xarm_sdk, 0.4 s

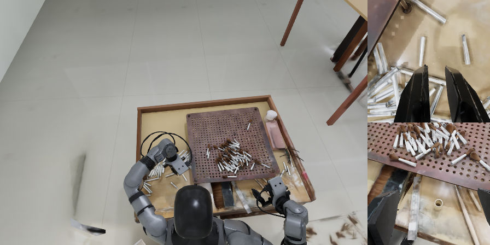R 169 -272 160, 73 33 -60, 41 -91 -1, 80. L 269 71 57, -29 -25 -92, -60 80 -3, 17. Camera -111 25 1011, 57 2 -82, 1 -100 -2
right.set_servo_cartesian([168.9, -272.1, 160.0, -179.0, -53.3, 23.4])
right.set_gripper_position(850)
left.set_servo_cartesian([268.6, 70.7, 57.4, -178.3, -22.5, -143.5])
left.set_gripper_position(176)

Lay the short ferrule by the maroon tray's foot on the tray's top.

left.set_servo_cartesian([272.7, 61.2, 55.0, -176.3, -17.4, -146.2])
left.set_gripper_position(170)
